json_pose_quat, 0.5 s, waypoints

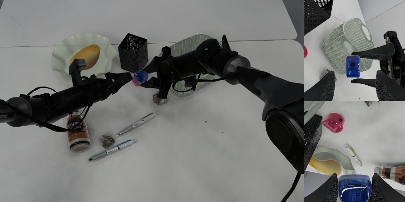R 438 3 121, 23 68 -69, -97 10 -23, 35. L 414 69 146, 59 -76 -28, -26 -50 83, 45. Camera 22 -14 695, 51 0 -86, 1 -100 0
{"right": {"position": [0.438, 0.003, 0.121], "rotation": [0.351, -0.649, 0.652, 0.175], "gripper": 0.035}, "left": {"position": [0.414, 0.069, 0.146], "rotation": [0.497, 0.798, 0.048, 0.337], "gripper": 0.045}}

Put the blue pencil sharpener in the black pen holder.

{"right": {"position": [0.439, 0.003, 0.122], "rotation": [0.353, -0.648, 0.652, 0.174], "gripper": 0.028}, "left": {"position": [0.442, 0.035, 0.131], "rotation": [0.505, 0.793, 0.042, 0.338], "gripper": 0.044}}
